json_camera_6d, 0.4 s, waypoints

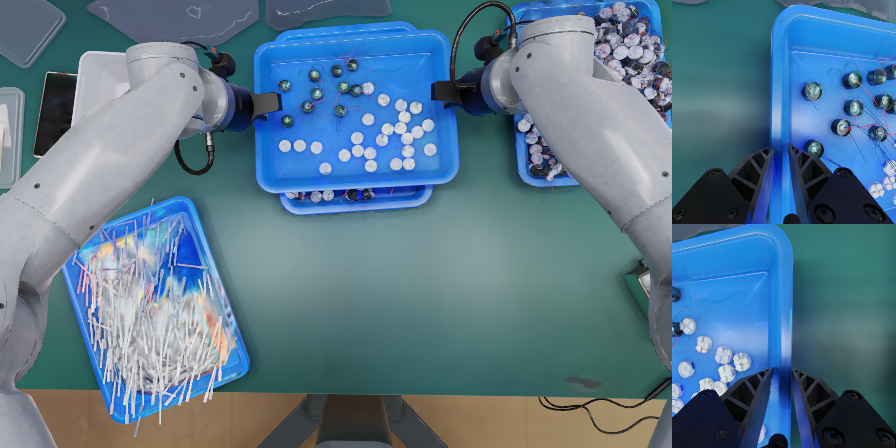R 185 -196 785, -24 -8 97, 97 -3 24, 15. L -122 -173 795, 28 -10 96, 96 -8 -29, 11. Camera 851, -4 -9 -100
{"right": {"position": [0.185, -0.196, 0.785], "rotation": [-0.012, -0.996, -0.084, 0.971, -0.032, 0.237], "gripper": 0.015}, "left": {"position": [-0.122, -0.173, 0.795], "rotation": [-0.104, -0.992, -0.075, 0.955, -0.078, -0.285], "gripper": 0.011}}

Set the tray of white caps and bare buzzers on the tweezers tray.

{"right": {"position": [0.181, -0.207, 0.788], "rotation": [-0.008, -0.996, -0.085, 0.974, -0.027, 0.225], "gripper": 0.000}, "left": {"position": [-0.125, -0.182, 0.800], "rotation": [-0.106, -0.991, -0.076, 0.954, -0.080, -0.288], "gripper": 0.000}}
